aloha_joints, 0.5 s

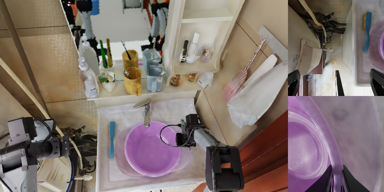R joints -7 102 58 -34 -13 1, 343 -251 22, 23 20 -95, -9 -97 -23, 13. L joints 14 77 98 -83 7 11, 278 298 309, 48 -1 -88, 2 -100 2, 98. Camera -26 2 958, 61 -8 -79, -13 -99 0
[0.241, 1.350, 1.712, -1.451, 0.124, 0.192, 1.00, -0.114, 1.772, 1.006, -0.595, -0.229, 0.026, 0.14]

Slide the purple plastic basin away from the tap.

[0.241, 1.350, 1.712, -1.451, 0.124, 0.192, 1.00, -0.152, 1.802, 1.037, -0.613, -0.229, -0.032, 0.08]
